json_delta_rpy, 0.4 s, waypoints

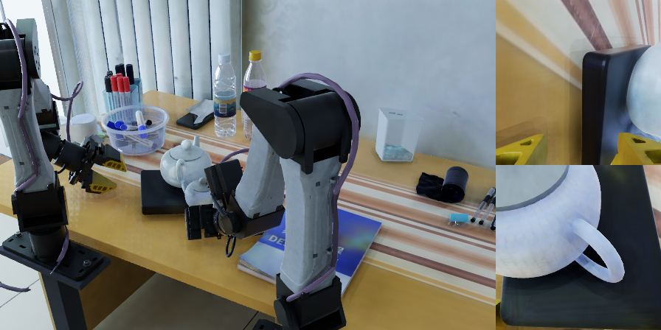R 221 22 18, 59 54 -60, 66 -75 -4, 92. L 225 290 45, 54 -61 -58, 38 -43 82, 42. Camera -480 -401 639, 76 39 -51, 46 -89 1

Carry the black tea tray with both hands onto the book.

{"right": {"position": {"x": -2.8, "y": 13.0, "z": 10.3}, "rotation": {"roll": 3.8, "pitch": -0.1, "yaw": 2.7}, "grip": 0.54}, "left": {"position": {"x": -2.4, "y": -3.0, "z": 2.0}, "rotation": {"roll": -1.4, "pitch": 0.5, "yaw": 0.5}}}
